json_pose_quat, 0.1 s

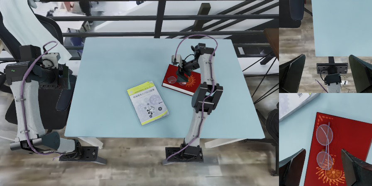R 451 -281 130, 11 63 -77, 99 -16 1, 69. L 269 341 300, 45 -2 -89, -1 -100 1, 87. Camera -97 -36 957, 46 0 -89, 1 -100 1
{"right": {"position": [0.451, -0.281, 0.130], "rotation": [0.219, -0.715, -0.611, -0.261], "gripper": 0.069}, "left": {"position": [0.269, 0.341, 0.300], "rotation": [0.008, 0.973, -0.004, 0.232], "gripper": 0.087}}

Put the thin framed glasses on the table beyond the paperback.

{"right": {"position": [0.455, -0.281, 0.128], "rotation": [0.216, -0.715, -0.611, -0.264], "gripper": 0.070}}
